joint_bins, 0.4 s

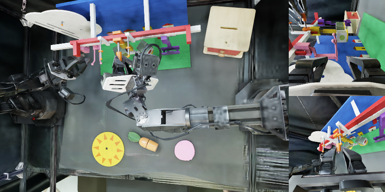R joints 5 2 6 -68 66 139, 136 -3 315, 81 44 -40, 4 -71 -70, 14. L joints 45 -9 77 23 -71 81, 178 182 182, 39 -92 -1, -2 0 -100, 40. Camera 1 -209 875, 5 23 -97, 1 -97 -23

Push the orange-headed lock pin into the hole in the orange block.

122 126 129 131 121 124 0 128 128 128 128 128 128 165
